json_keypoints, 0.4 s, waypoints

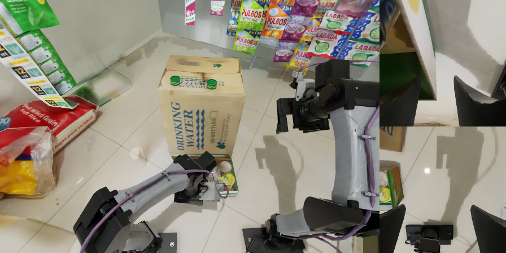R 271 -280 317, 50 -2 -87, -2 -100 1, 87. L 155 105 82, 4 2 -100, -99 14 -4, 43. Camera -81 65 797, 63 -1 -78, -5 -100 -2
{"right": {"points": [211.9, -277.2, 421.7, 272.6, -226.1, 317.0, 270.0, -333.1, 318.0]}, "left": {"points": [150.6, 103.0, 201.8, 124.2, 109.2, 80.7, 186.8, 100.5, 83.1]}}

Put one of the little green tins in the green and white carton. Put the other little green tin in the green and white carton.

{"right": {"points": [211.9, -277.2, 421.8, 272.8, -226.1, 317.1, 270.1, -333.1, 318.1]}, "left": {"points": [153.8, 103.4, 262.5, 128.5, 102.9, 140.9, 192.4, 103.4, 144.5]}}
